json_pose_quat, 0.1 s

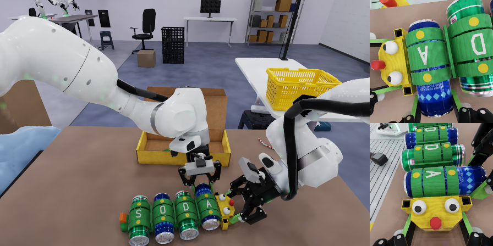R 288 -129 23, -12 78 -62, 99 16 0, 74. L 349 -55 33, -31 -16 -94, -15 98 -12, 54. Camera -113 2 595, 84 1 -54, 2 -100 1
{"right": {"position": [0.288, -0.129, 0.023], "rotation": [0.333, -0.585, -0.683, -0.283], "gripper": 0.074}, "left": {"position": [0.349, -0.055, 0.033], "rotation": [0.165, 0.062, -0.982, 0.070], "gripper": 0.054}}

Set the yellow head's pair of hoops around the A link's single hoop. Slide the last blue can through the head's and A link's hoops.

{"right": {"gripper": 0.034}, "left": {"position": [0.350, -0.056, 0.034], "rotation": [0.165, 0.062, -0.982, 0.071], "gripper": 0.069}}
